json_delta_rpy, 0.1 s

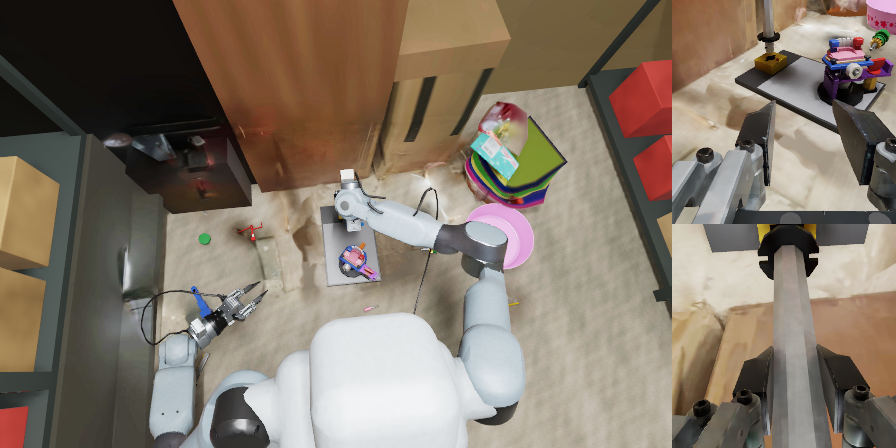R 617 -41 213, 50 -1 -87, 1 100 0, 26. L 316 263 231, 59 -76 -29, -79 -61 0, 36. Camera 51 38 1493, 34 -2 -94, -11 -99 -1

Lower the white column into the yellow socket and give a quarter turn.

{"right": {"position": {"x": -0.2, "y": 0.6, "z": -4.4}, "rotation": {"roll": 0.1, "pitch": -0.1, "yaw": -0.1}, "grip": 0.12}, "left": {"grip": 0.36}}
